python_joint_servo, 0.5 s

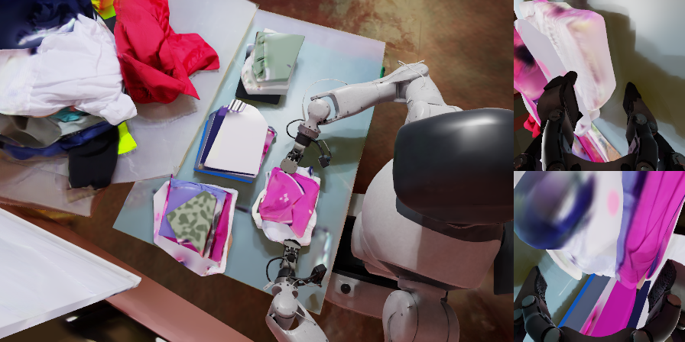R joints -85 -31 69 -110 -152 -12 -47, 339 -140 58, 23 84 -50, 12 48 87, 121. L joints 78 -30 -54 -111 160 -7 50, 270 125 29, 1 -80 -61, 1 61 -80, 49. Camera 366 207 1172, 7 -28 -96, -97 -24 -1
right.servo_j([-1.480, -0.547, 1.209, -1.916, -2.645, -0.212, -0.814])
right.gripper.move(0.121)
left.servo_j([1.354, -0.530, -0.935, -1.945, 2.798, -0.118, 0.875])
left.gripper.move(0.049)

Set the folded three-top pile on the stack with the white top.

right.servo_j([-1.474, -0.557, 1.197, -1.912, -2.654, -0.219, -0.810])
left.servo_j([1.323, -0.521, -0.891, -1.942, 2.786, -0.122, 0.854])
